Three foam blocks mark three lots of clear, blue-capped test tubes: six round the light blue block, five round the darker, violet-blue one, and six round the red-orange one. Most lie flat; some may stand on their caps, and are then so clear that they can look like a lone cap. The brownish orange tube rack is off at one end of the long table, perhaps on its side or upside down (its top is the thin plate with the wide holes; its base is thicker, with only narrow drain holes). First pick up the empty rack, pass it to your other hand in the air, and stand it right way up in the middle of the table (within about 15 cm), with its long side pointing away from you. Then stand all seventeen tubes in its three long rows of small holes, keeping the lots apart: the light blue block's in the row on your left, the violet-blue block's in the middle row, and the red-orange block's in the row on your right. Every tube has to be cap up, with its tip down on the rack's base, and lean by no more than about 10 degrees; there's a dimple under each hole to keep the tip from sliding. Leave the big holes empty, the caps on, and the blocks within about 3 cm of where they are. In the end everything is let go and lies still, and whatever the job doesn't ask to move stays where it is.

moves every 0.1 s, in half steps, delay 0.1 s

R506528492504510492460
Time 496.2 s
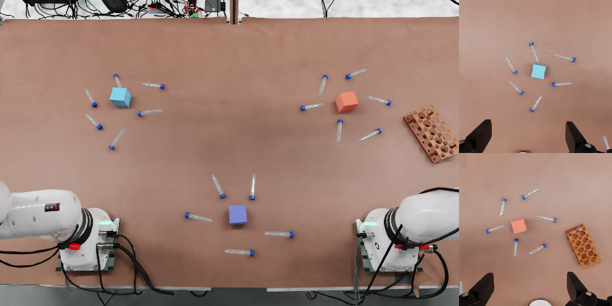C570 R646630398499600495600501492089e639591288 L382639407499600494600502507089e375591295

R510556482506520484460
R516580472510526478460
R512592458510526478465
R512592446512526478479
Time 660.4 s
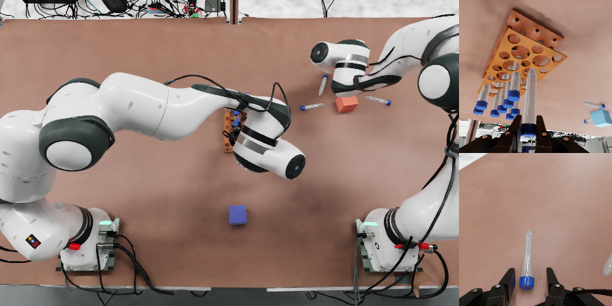C570 R633753433565571527541497409042e628622337 L505722357460567563414498448020e426620311

R500524518506502502500 L516500512508504498490
R500520520506502502500 L514500512508504498490
R500520518506504502500 L514500512508504498490
R500522518 L514502514508504498490
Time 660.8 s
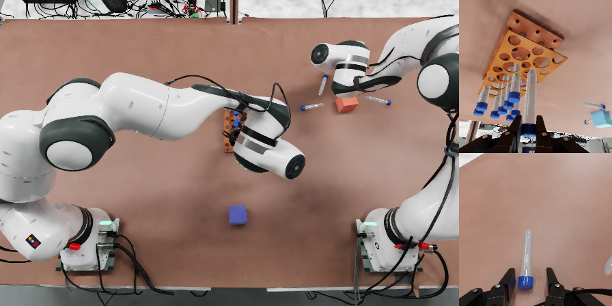C570 R634754433565571527541498409042e628623337 L505723357461567563414498449020e426620311

R500522518 L512506510506504498490
R498520516 L510510506
R496516512 L508514504
R494510508 L506516504
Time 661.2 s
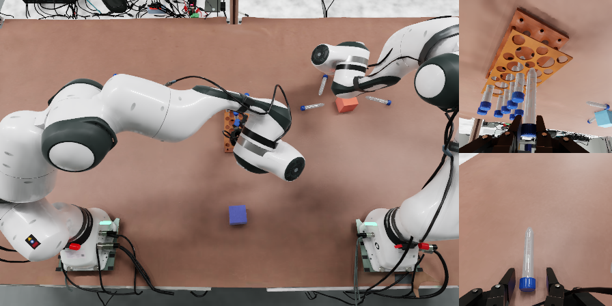C570 R634757435565571527539499408042e629625339 L506723358462566565414499450020e427621311

R494506506 L506518504
R494502506 L506518504
R496500504 L506520506
R496500504 L506522504
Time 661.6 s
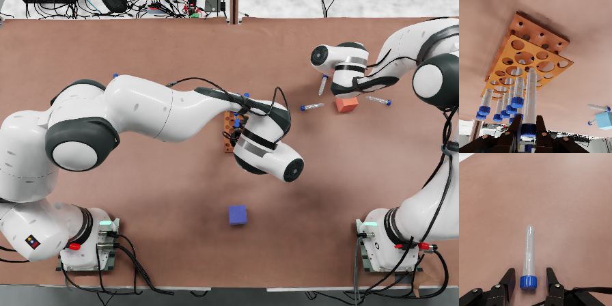C570 R634758435565571527539499408042e628626339 L506726358462566565414499450020e428622311

R496500504 L506530504
R496500504 L506534504
R496500504 L506530504
R498500504 L506528504
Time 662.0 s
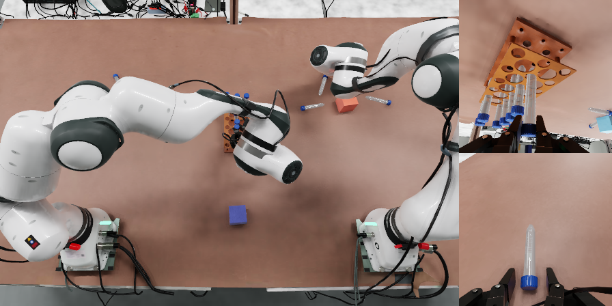C570 R634758435565571527539500408042e628626339 L506730358462566565413500450020e429623312

L506524504
L506522504
L506520504
L506520504
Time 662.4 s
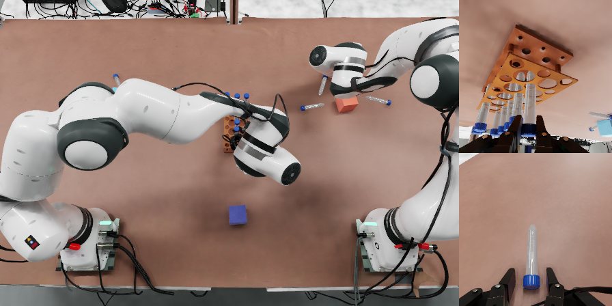C570 R634758436565571528539500408042e627627339 L506734358462566565414499450020e430626313

L508520504
L508514506
L508508506
L506504504
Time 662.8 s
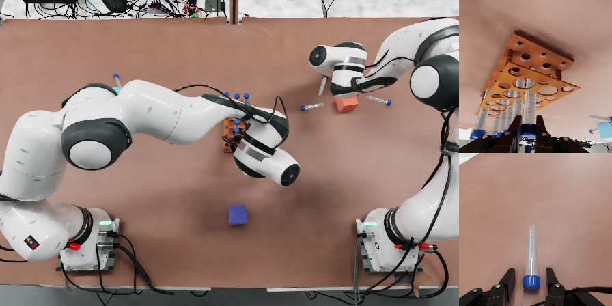C570 R634758436565571528539500408042e627627340 L506736358462566565414499450020e431627313

R500498498498500500460 L506500504502500498514
R500498498498500500460 L506498504502500498508
R500498498498500500461 L506500504502502498508
R500498498498500500476 L504500502
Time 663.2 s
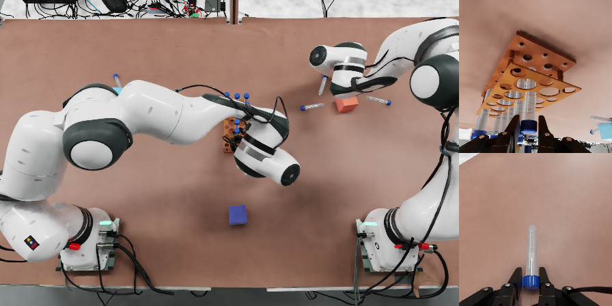C570 R634758436565571528539500408022e627627340 L506737359462566565414500450028e431627313

R500498498498500500480
R500498498498500500480
R500498498498500500480
hold
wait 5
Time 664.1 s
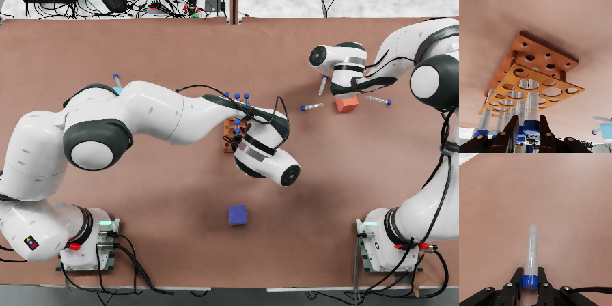C570 R634758436565571528540500408020e627627340 L507737359463565566413501450028e431627313

hold
hold
hold
hold
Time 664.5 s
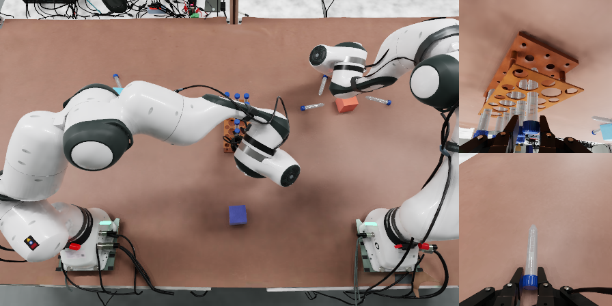C570 R634758436565571527539499408020e628626339 L507737359463565566413501450028e431627313

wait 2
R500482500 L498472502
R500464500 L498446502
R490450494502500508490 L488432502504488490513
R482438488502500516490 L474424502510476480513
R470434478502500522490 L442434498512464472513
R462434466502500526490 L412446495512460468500
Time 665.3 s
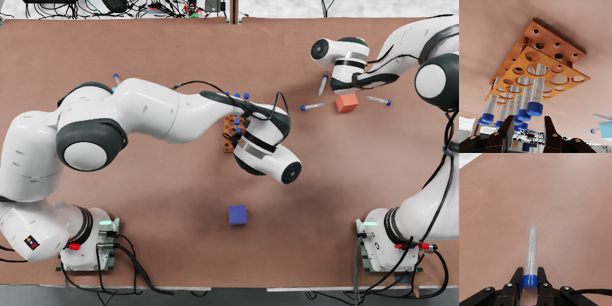C570 R632753437563573527538501408020e629624338 L507730361464565567416509446040e429624312

R452436454502500528490 L392462495512458468500
R444438446502500528490 L384472495512458466500
R436442440502500528490 L380478493512458466500
R432444438502500526490 L382480493512458464500
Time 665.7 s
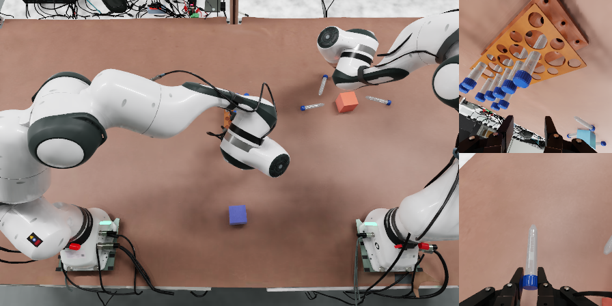C570 R624744434552581526536507407020e631616332 L495726362462566565432528432041e421615311

R430448438502500526490 L384482491512458464500
R430450440500500526490 L384482491514458466500
R430452440500502526490 L386482491514458466500
R432454442500502526490 L388484491514458466500
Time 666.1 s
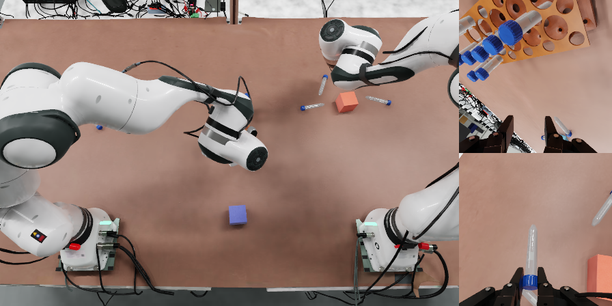C570 R611737427541588525534511407020e632609325 L480726364461568563454545423041e412607309

R432454444502502526490 L390484493516458466500
R434456444502502526490 L390486495516456466500
R434458442502502526490 L390486495516456466500
R434458442502504526490 L390488497516456466500
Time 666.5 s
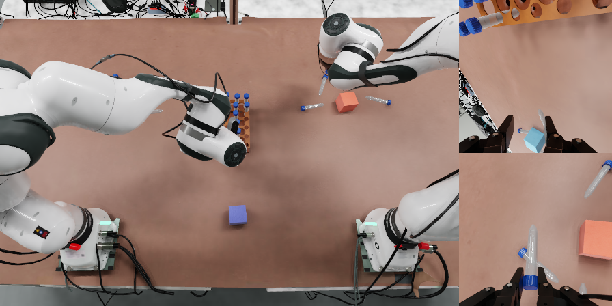C570 R599731421529593524531515406020e632604319 L465727364460569560479557421041e404601304

R434458444502504526490 L390488499518456466500
R434458444502504526490 L392488499518454466500
R434458446500504526490 L392488499518454468500
R436460446500504524490 L396488499518454468500
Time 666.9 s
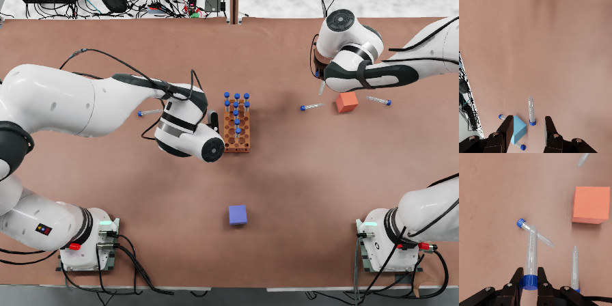C570 R586726414516596522526517405020e631601313 L450728366460571558507566425041e398596298

R436460448500504524490 L396490501518454468500
R436462450502504524490 L398490501520454466500
R436462450502506524490 L398490503520454466500
R438464450502506524490 L400490505520456468500
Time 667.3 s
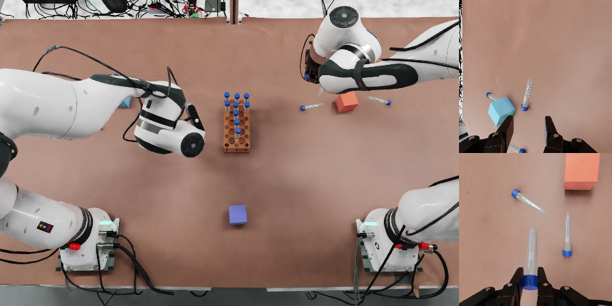C570 R573721407503598519522518404020e630598308 L436730366458572555534568435041e393593293

R438464450502506524490 L400490509522456468500
R440464452500506522490 L402492511524458470500
R440464454500508522490 L404492513524458470500
R440466456500508522490 L404494513524458470500
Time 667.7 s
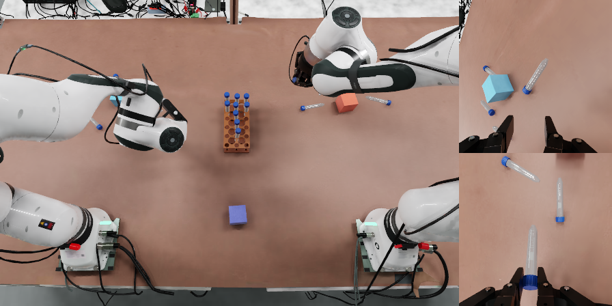C570 R560716400489598516518518403020e629596303 L421732367457574551558566453041e389591288

R440466458502508522490 L406496515524458470500
R440468458500508522490 L406496517524456470500
R442472458500508522490 L406496517524456472500
R444472460500508520490 L406498517526456472500
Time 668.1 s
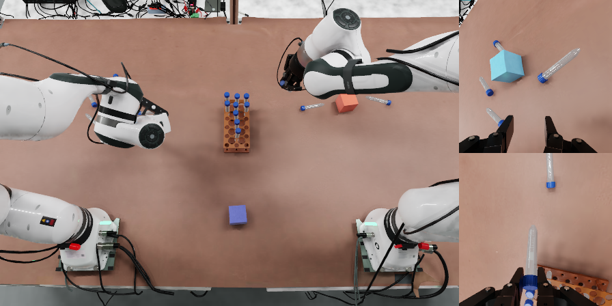C570 R547712393476596513513517402020e627595300 L407735368457576549576560475041e385590286

R446474462500508520490 L406498517526456472500
R448476464500508520490 L408500515526456472500
R452478468500508520490 L408502517524456472500
R456482470498510520490 L408504519524456472500
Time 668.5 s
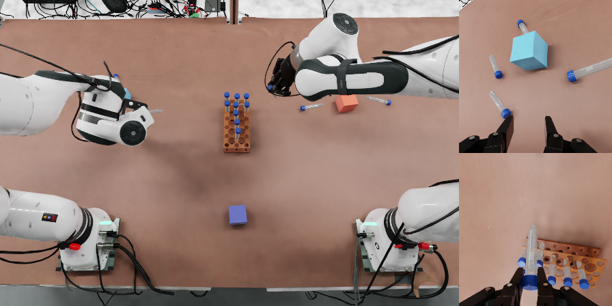C570 R535709386464593510509515402020e626594298 L392738370456576547587550500041e382590287

R462486474498510520490 L410506519524456474500
R464488476498510520490 L412510519524454474500
R468492480498508520490 L422514516524454474500
R470496484496508520490 L432518516522456476500
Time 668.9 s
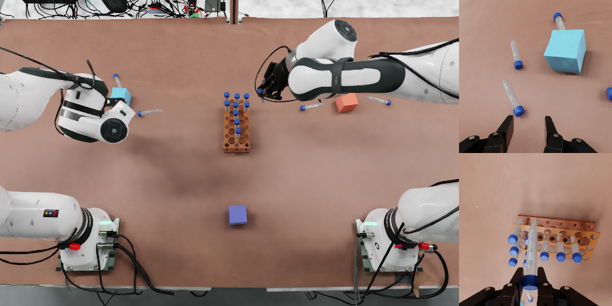C570 R526706381453588508505512401020e625594297 L379740371456577546590536526041e379590289

R484500492498508514490e490500494 L454516514516468482500
R488506496496508514490e492502502 L462520516514470482500
R488508500496508512490 L470520518514470482500
R488510500498506512490 L472518522514472484500
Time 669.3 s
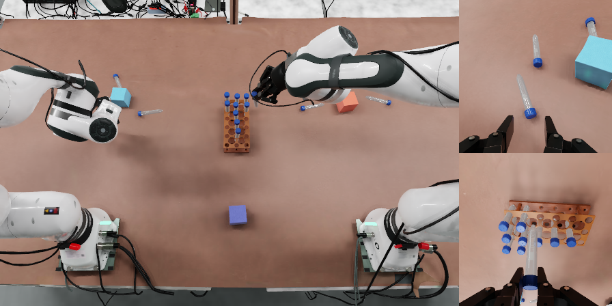C570 R521706378445583506503509400020e624594297 L371743371455578545586524545041e377590291

R490512502498506512490 L474518524512472484500
R490516504496506512490 L480516526512474486500
R490518504496506512490 L482516526512474486500
R492518506496506510490 L484514526512478488500
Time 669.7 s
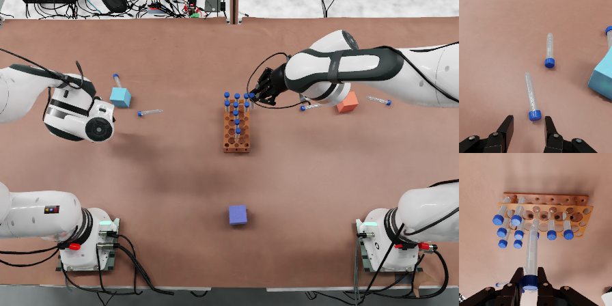C570 R519706376439579504502507400020e624594298 L367745371455578543580514558041e376591294

R494518508494506514490 L486516526514474486500
R494518510494506516490 L488518526516468484500
R496518512494506514490 L490516524514470484500
R500514514496506510490 L492512524508480490500
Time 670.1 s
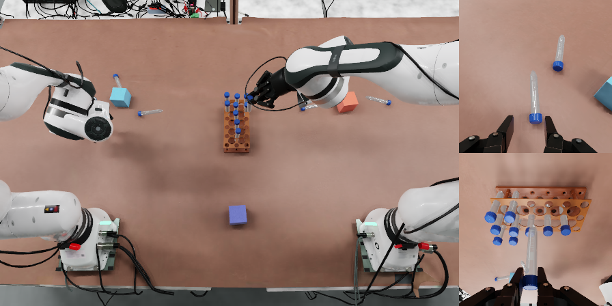C570 R517707375434575503501504400020e625595300 L365747371455579542572505569041e375592297

R500510514498506506490 L494506524504490494500
R500506516498506502490 L496502524
R500502516 L496500522
R500502516 L496500522
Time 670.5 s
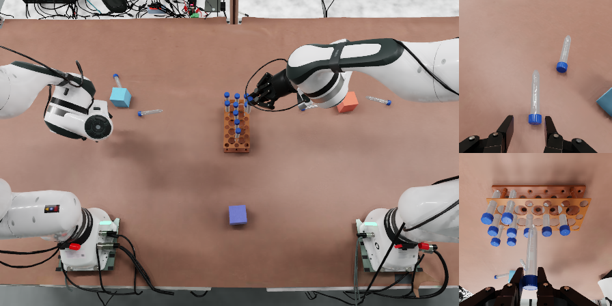C570 R517709375432573501500502400020e626596303 L365748372455579541568501573041e375592299

R500502516 L496500520
R500504512 L498500518
R500504508 L498502512
R498504504 L500504506
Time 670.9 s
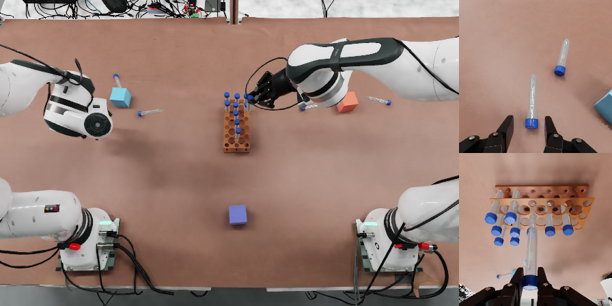C570 R517709376432573503499503400020e626596303 L365748374455579541568500574041e375593300

hold
hold
hold
hold
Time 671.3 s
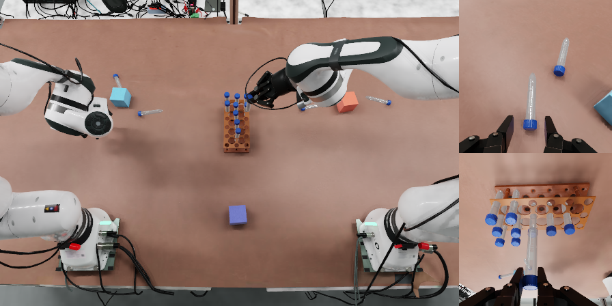C570 R517709377431573503497502400020e626597304 L365749375455580541567500574041e374593301

L500496500
L500496500
L500496500
L500496500
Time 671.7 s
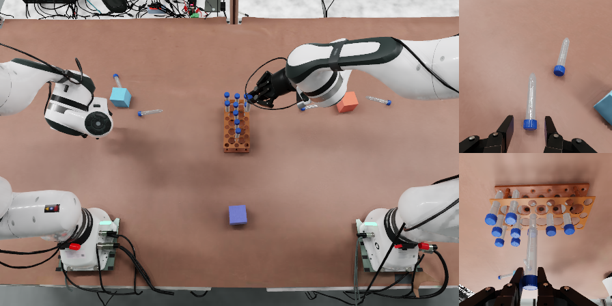C570 R517709377432573503498502400020e626597305 L365749375455580541567500574041e374593301

L500496500
L500496498
R504500502 L500496498
R502530504 L496510502
R502560508500500498490 L492526506
R500566506 L492530506
R498570502 L488540508
R496566500 L486548510
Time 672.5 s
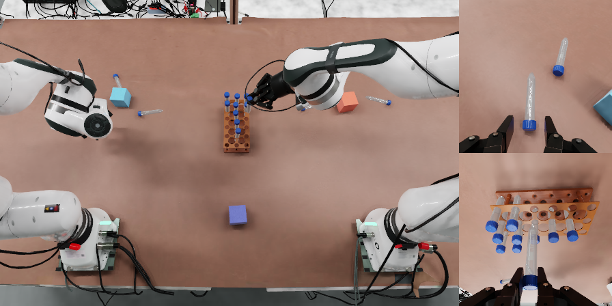C570 R517714377433574504496502400020e626599308 L364750375456579542568499573041e374594303

R496548502 L486546512
R494532504 L486544510
R494518506 L488534508
R494510506 L490522508
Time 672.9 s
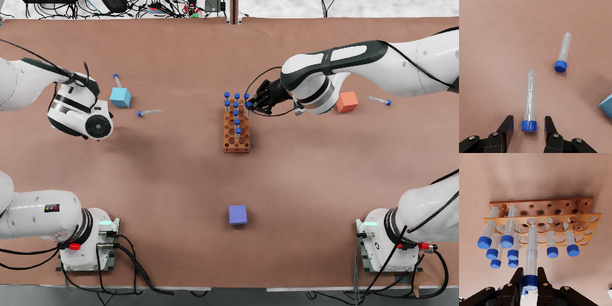C570 R517721377433575503496500400020e627602315 L364755376457580541568499573041e373596308

R494504506 L492514506
R496504504 L492508506
R496504504 L490508504
R498506504 L490510504
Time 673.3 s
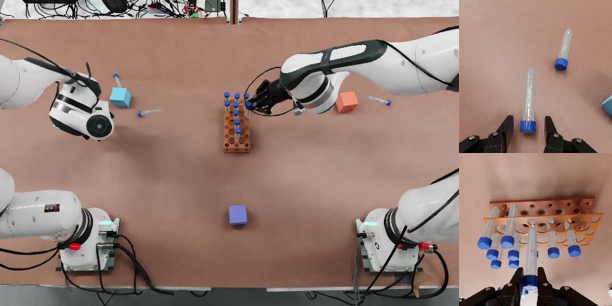C570 R517722377433574503496501400020e627603316 L363756376456580541568499573041e373597310

R498510502 L494512502
R496514502 L496514502
R496516502 L498514502e484510516
R496516500 L498512502e484508516
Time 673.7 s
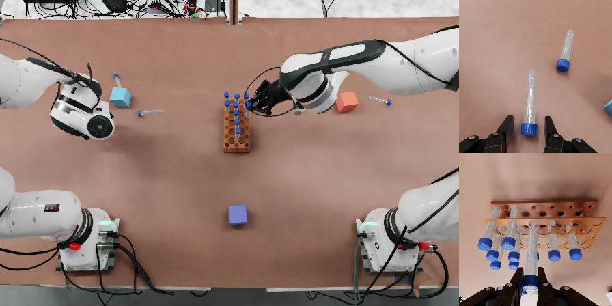C570 R517723377433574503498502400020e627604317 L362757376455579541568500574041e373598311

R496516500 L500512500
R498516500 L502510500
R498518500 L504508502
R498520500 L508506502
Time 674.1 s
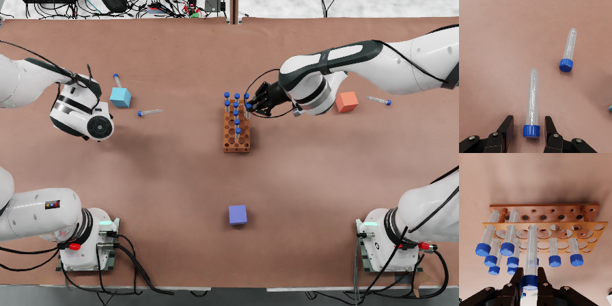C570 R517726377433574503499502400020e627605320 L361758376455580541567500574041e371598312

R496528500 L508504502
R496532500 L508502502
R498530500 L506502502
R498528500 L504502502e486504504
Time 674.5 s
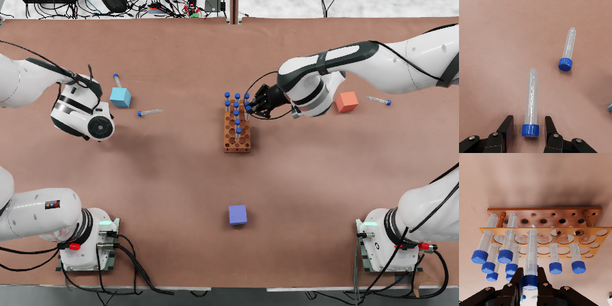C570 R517730377433574503499502400020e627608323 L362759376455580541568500574041e371599313

R498524502 Le484504504
R498520502
R498518502e496512512 L496502498
R498516500e494510510
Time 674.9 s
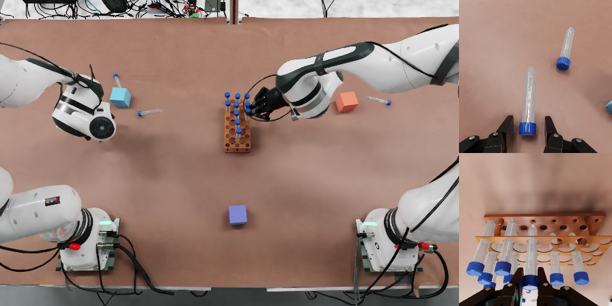C570 R517734377433574502499502400020e628611327 L362759377455579541567499574041e369599313

R498516500
R498510500
R498504500
hold
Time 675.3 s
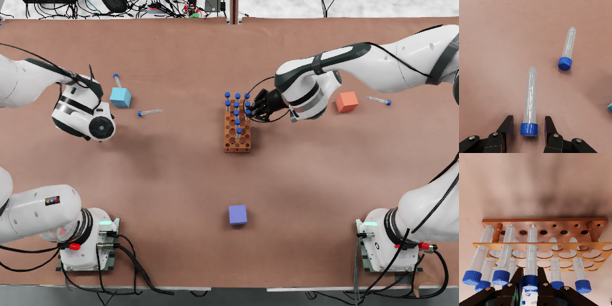C570 R517737377433574502499502400020e627613328 L362759376455579541567499574041e369599313

R498496500500502500514 L500498500500502502460
R498494500500502500509 L500498500500502502460
R498494500500502500509 L500500500500502502460
R500496500 L500500498500500502474
